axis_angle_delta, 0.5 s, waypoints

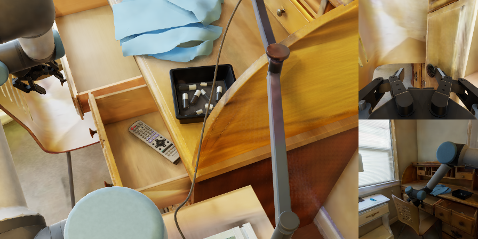R 740 58 -87, -1 -50 -87, -1 -87 50, 64. Camera -212 1 854, 57 -22 -79, -36 -93 0

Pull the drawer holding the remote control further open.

position: -3.2 -0.9 8.3; rotation: 1.00 -0.02 0.01 11.7; gripper: 6.4
